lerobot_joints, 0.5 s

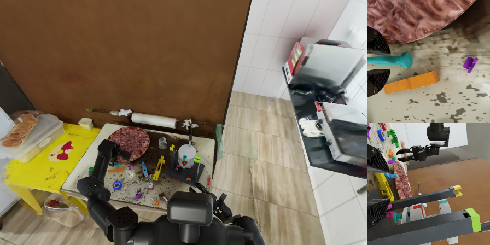R joints 27 -23 15 -113 -25 -12 33, 339 -33 120, 62 78 9, 77 -59 -22, 40. L joints -58 50 -50 -49 -42 -15 -78, 525 555 44, 4 25 -97, -98 18 1, 23. Camera -121 26 1207, 68 1 -73, 4 -100 2
{"right_j1.pos": 27.2, "right_j2.pos": -22.8, "right_j3.pos": 14.9, "right_j4.pos": -113.1, "right_j5.pos": -25.3, "right_j6.pos": -12.2, "right_j7.pos": 33.0, "right_grip.pos": 38, "left_j1.pos": -58.0, "left_j2.pos": 50.2, "left_j3.pos": -49.8, "left_j4.pos": -49.3, "left_j5.pos": -41.8, "left_j6.pos": -15.4, "left_j7.pos": -78.1, "left_grip.pos": 22}

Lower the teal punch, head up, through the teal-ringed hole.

{"right_j1.pos": 27.2, "right_j2.pos": -22.8, "right_j3.pos": 14.9, "right_j4.pos": -113.1, "right_j5.pos": -25.3, "right_j6.pos": -12.2, "right_j7.pos": 33.0, "right_grip.pos": 38, "left_j1.pos": -58.4, "left_j2.pos": 49.1, "left_j3.pos": -50.3, "left_j4.pos": -46.7, "left_j5.pos": -42.4, "left_j6.pos": -16.2, "left_j7.pos": -76.7, "left_grip.pos": 22}
